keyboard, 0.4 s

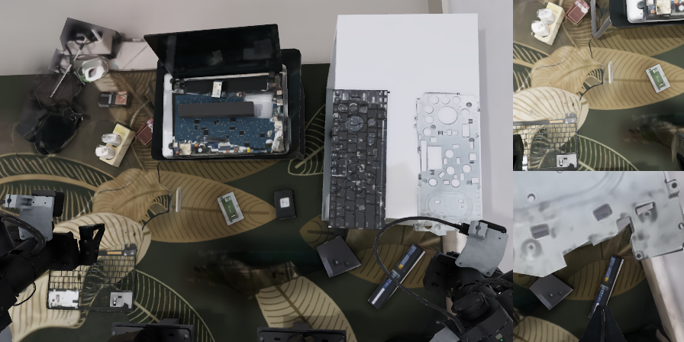R 257 713 -55, 12 93 35, 95 0 -32, 0. L -420 646 -3, 1 90 43, 100 1 -3, 98. Camera 1091, -12 98 15, 99 12 0

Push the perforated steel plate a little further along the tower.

R> a2 r1 w24
